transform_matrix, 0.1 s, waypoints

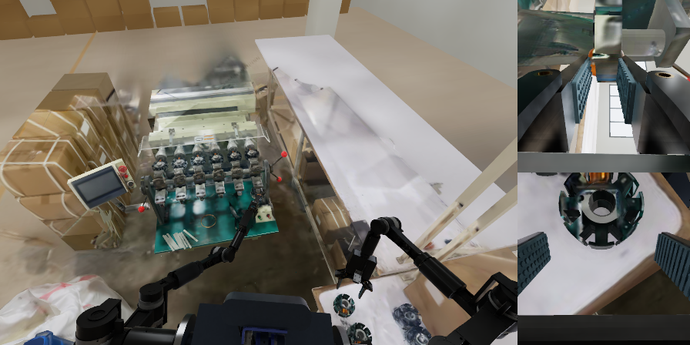R 306 -363 156, -40 15 -91, 34 94 0, 84. L 743 53 193, 95 -32 0, 0 0 100, 21. Camera -83 11 1297, 68 4 -73, 7 -100 1
right matrix: -0.853 0.338 -0.396 0.306 0.306 0.941 0.146 -0.363 0.422 0.003 -0.906 0.156; gripper: 0.084
left matrix: 0.317 0.004 0.948 0.743 0.948 0.000 -0.317 0.053 -0.001 1.000 -0.004 0.193; gripper: 0.021

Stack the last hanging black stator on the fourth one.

right matrix: -0.796 0.495 -0.348 0.338 0.456 0.869 0.192 -0.329 0.398 -0.006 -0.918 0.172
left matrix: 0.320 -0.003 0.947 0.743 0.947 -0.008 -0.320 0.053 0.008 1.000 0.000 0.193; gripper: 0.000
